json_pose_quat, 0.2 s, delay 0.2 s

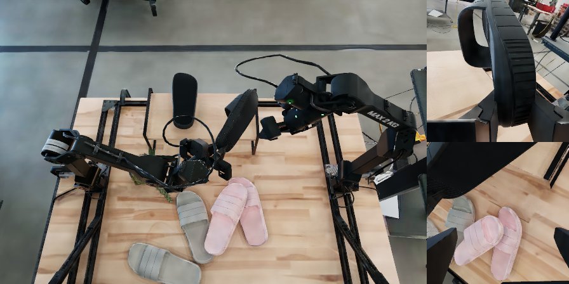R 56 -151 342, 5 45 -89, 42 -82 -39, 79. L 43 -11 280, 70 -67 -27, -59 -74 32, 19. Camera -303 15 1047, 43 0 -90, 0 -100 0
{"right": {"position": [0.056, -0.151, 0.342], "rotation": [0.223, -0.950, -0.204, -0.076], "gripper": 0.079}, "left": {"position": [0.043, -0.011, 0.280], "rotation": [0.317, 0.779, -0.167, 0.514], "gripper": 0.019}}

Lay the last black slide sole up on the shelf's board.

{"right": {"position": [0.056, -0.151, 0.343], "rotation": [0.223, -0.950, -0.205, -0.077], "gripper": 0.080}, "left": {"position": [0.095, -0.028, 0.263], "rotation": [0.449, 0.746, 0.094, 0.482], "gripper": 0.000}}
